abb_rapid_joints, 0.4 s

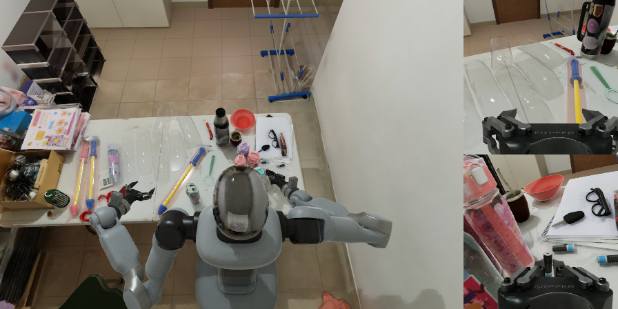R joints -61 24 -30 109 69 10 13, 429 -186 69, 77 42 -49, 31 -90 -29, 14. L joints 110 -69 -90 -113 -13 27 68, 299 470 197, 76 -29 -58, -36 -93 0, 102. Camera -190 14 1410, 48 1 -88, 0 -100 -1
T_ROB_R: MoveAbsJ [-60.5,24.5,-29.5,108.9,68.9,10.0,13.3], vmax, fine, tool0;
T_ROB_R: g_MoveTo 13.9;
T_ROB_L: MoveAbsJ [110.3,-68.9,-90.5,-112.8,-12.7,27.3,68.1], vmax, fine, tool0;
T_ROB_L: g_MoveTo 101.8;

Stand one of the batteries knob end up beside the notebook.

T_ROB_R: MoveAbsJ [-62.0,25.8,-32.4,100.8,52.5,21.8,5.8], vmax, fine, tool0;
T_ROB_R: g_MoveTo 0.0;
